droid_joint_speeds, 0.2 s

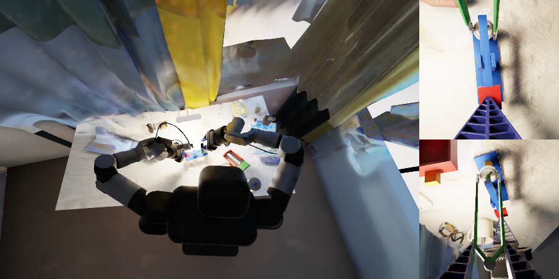R joints -89 -48 84 -97 76 -43 -120, 360 61 190, -1 51 -86, -100 -4 0, 38. L joints -59 78 -81 -113 87 32 120, 323 169 83, 13 -49 -86, -97 -26 0, 1. Camera 42 21 1297, 30 0 -95, 3 -100 1

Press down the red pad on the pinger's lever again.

[0.00, -0.05, -0.02, -0.03, -0.04, -0.03, -0.03, 1.00, 0.04, -0.05, -0.02, 0.06, -0.04, -0.05, 0.01, 1.00]
